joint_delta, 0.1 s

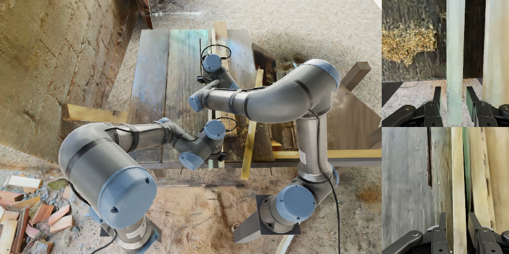R joints -52 -121 -100 -29 74 37, 675 -72 62, 42 -3 -91, -5 -100 0, 28. L joints -132 -100 -129 -41 90 -41, 230 -58 24, 0 -1 -100, -4 -100 1, 32. Camera -175 25 1043, 50 1 -86, -1 -100 -1

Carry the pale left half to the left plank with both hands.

R500494504502500500499 L508503489506500507501
